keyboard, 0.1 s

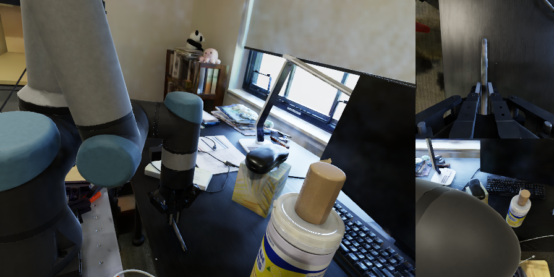R -26 420 443, 0 100 0, 89 0 45, 8. Camera 448, 6 41 91, 99 -14 0

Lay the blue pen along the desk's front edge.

> x5
